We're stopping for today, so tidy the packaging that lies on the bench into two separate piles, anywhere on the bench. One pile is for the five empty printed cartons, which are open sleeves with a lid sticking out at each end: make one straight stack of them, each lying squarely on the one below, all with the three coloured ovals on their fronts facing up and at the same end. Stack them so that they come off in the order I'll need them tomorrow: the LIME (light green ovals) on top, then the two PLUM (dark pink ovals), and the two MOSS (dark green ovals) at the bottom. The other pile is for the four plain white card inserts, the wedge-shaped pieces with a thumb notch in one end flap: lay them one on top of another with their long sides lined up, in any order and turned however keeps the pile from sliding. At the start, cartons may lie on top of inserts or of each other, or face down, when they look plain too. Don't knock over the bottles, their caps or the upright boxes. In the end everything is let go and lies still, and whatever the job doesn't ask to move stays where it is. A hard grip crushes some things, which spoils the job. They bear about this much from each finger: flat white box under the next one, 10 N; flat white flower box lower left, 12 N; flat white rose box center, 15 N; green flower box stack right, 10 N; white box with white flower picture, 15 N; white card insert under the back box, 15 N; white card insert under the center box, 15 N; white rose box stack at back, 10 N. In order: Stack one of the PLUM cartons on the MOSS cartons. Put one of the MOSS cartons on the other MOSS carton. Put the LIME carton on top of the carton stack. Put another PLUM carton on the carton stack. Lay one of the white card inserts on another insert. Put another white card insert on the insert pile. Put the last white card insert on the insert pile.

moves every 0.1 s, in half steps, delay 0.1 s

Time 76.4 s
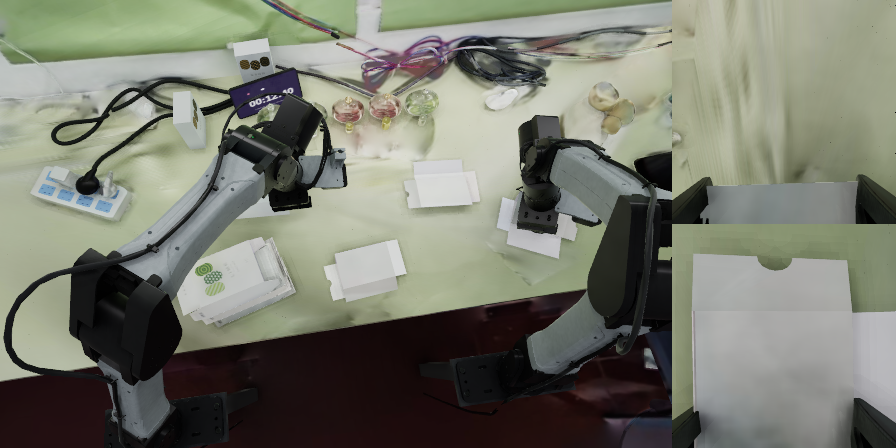C572 R606700321543590497471511405067 L486681329508594532509532406068

L589514496503506496500
L590516492501504496500
L586516490
L584520477494494501500
L583524471492490503500
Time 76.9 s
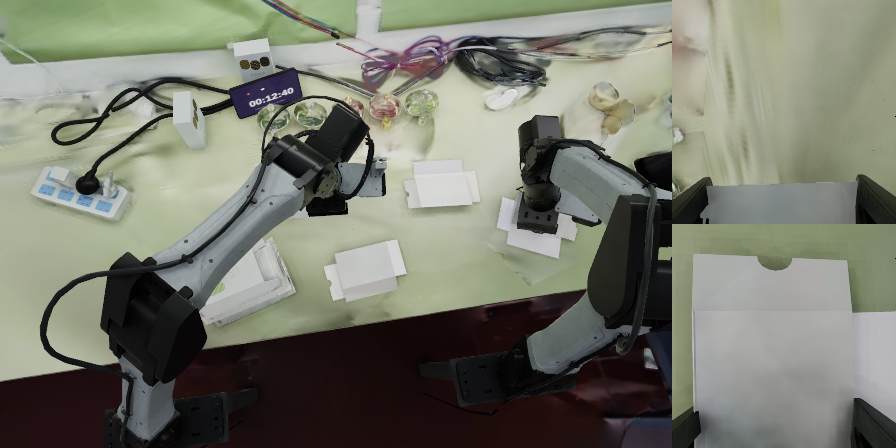C572 R606700321543590497471511405067 L501680327512593534505534406068

L579524473492486503500
L572528462489482505500
L567530453487476506500
L561532452487474506500
L558536448489474507500
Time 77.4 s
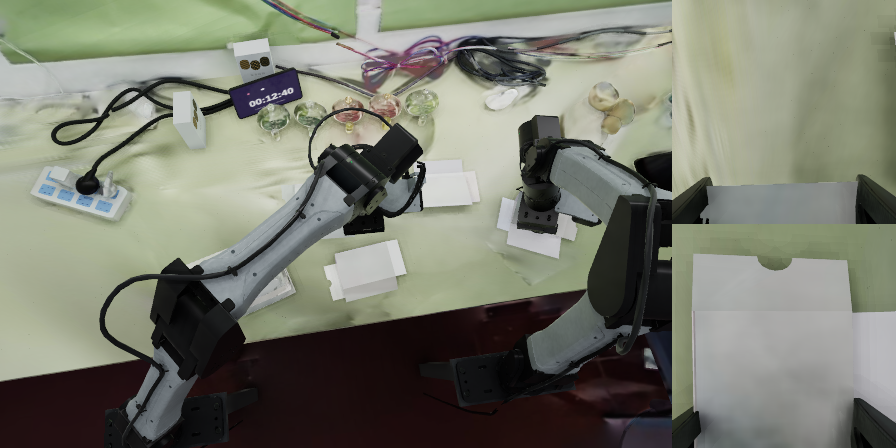C572 R606700321543590497471511405067 L515680317507596528509527404068

L550538444491474509500
L544538446493474509500
L535536465495480507500
L528534472497484506500
L523534477497486506500
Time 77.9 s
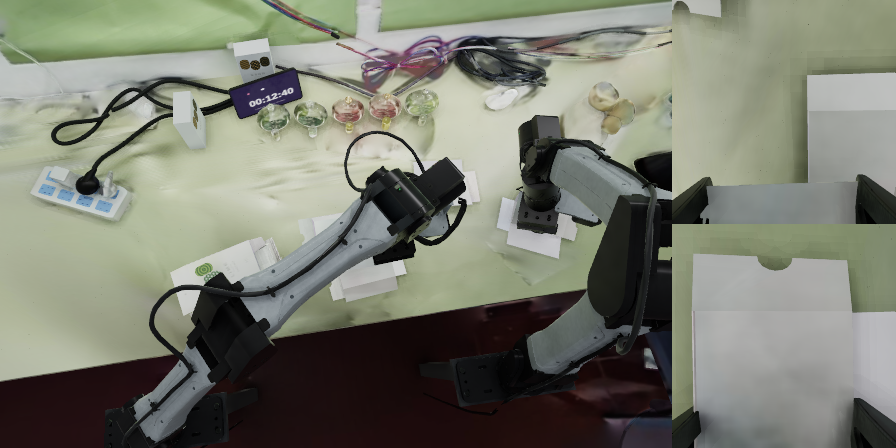C572 R606700321543590497471511405067 L523681305499597523519522404068

L522534475497490506500
L524534475499492506500
L519534476499494506500
L515534480497494508500
L512536484497496508500
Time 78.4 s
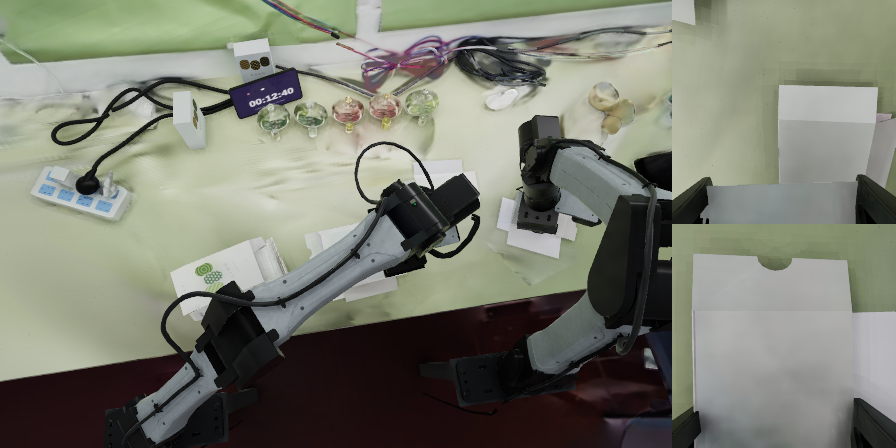C572 R606700321543590497471511405067 L526682300498597523523522405068

L514536486497496506500
L516534484499496506500
L514534486499496506500
L511534491499498506500
L506534497497498506500
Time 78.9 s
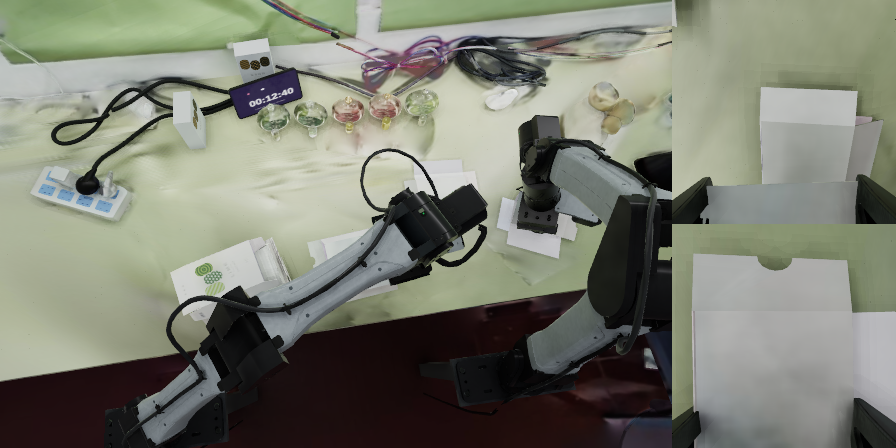C572 R606700321543590497471511405067 L528682297497597522525522406068

L504534499497498508500
L504534499497498508500
L506534501497498506500
L506528499
L504514499
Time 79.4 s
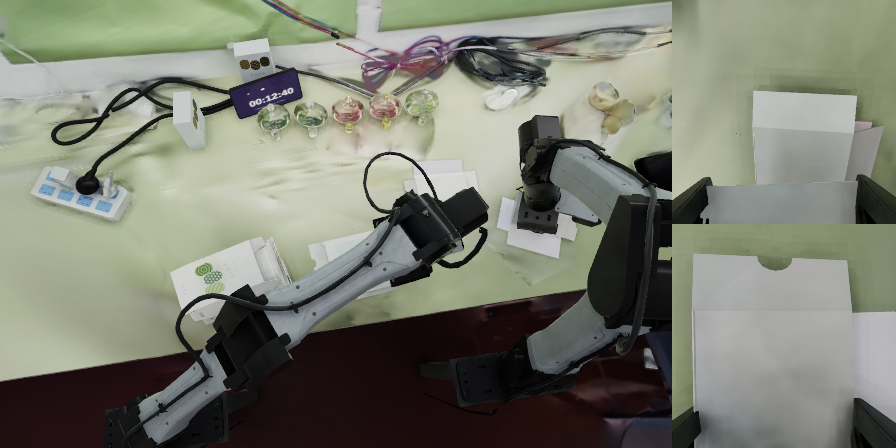C572 R606700321543590497471511405067 L528686297494598521525521406068

L504500499
L504496499
L502496500
hold
hold
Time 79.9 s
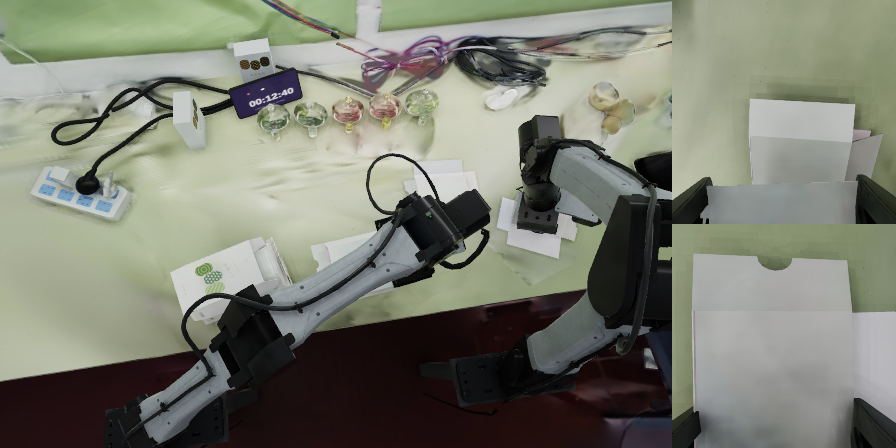C572 R606700321543590497471511405067 L529686297494598521525522406068

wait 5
L512510498
L525516497
L527516498
L521520497
L510516499
